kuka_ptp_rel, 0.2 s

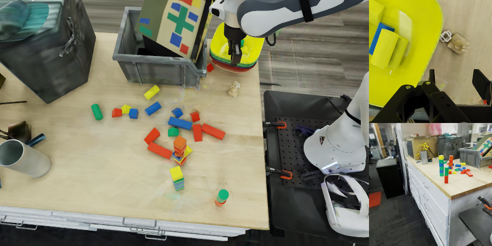R joints -13 -9 -19 -136 -5 122 -37, 382 -250 160, -9 1 -100, -12 99 2, 54. Camera 508 364 824, 4 -45 -89, -100 -8 0

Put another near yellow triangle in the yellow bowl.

PTP_REL {A1 1.68, A2 -0.55, A3 0.59, A4 -1.17, A5 2.31, A6 1.45, A7 -3.26}
GRIP(54.1)
